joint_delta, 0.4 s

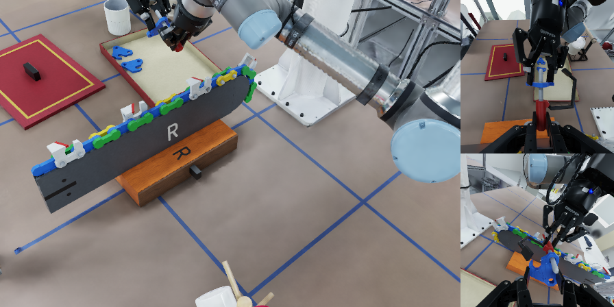R joints 43 -82 108 -16 124 -20, 407 -188 281, 15 80 -58, 88 16 45, 53. L joints -34 -144 -95 -105 -123 13, 414 -106 280, -3 -50 -87, -100 6 0, 20. Camera 936 621 904, -47 -46 -75, -75 66 7

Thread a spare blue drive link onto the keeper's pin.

R499500502493499497513 L500500500500500500480
